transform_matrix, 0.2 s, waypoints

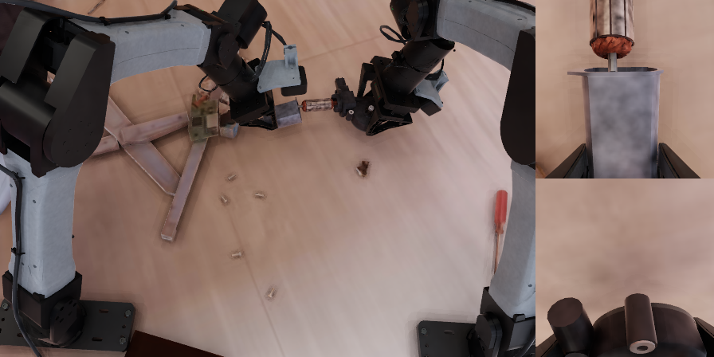R 387 -149 49, -6 35 -93, -98 -18 -1, 71. L 376 27 47, 8 -47 -88, -98 -18 0, 42. Camera -115 6 709, 48 2 -88, 6 -100 0
right matrix: 0.171 -0.983 -0.060 0.387 -0.918 -0.181 0.353 -0.149 -0.358 -0.005 -0.934 0.049; gripper: 0.071
left matrix: 0.159 -0.984 0.083 0.376 -0.864 -0.180 -0.470 0.027 0.478 0.003 -0.879 0.047; gripper: 0.042

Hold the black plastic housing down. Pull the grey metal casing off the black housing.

right matrix: 0.165 -0.983 -0.076 0.385 -0.923 -0.181 0.339 -0.149 -0.347 0.014 -0.938 0.041; gripper: 0.029
left matrix: 0.146 -0.986 0.076 0.375 -0.863 -0.165 -0.478 0.025 0.484 0.005 -0.875 0.049; gripper: 0.000
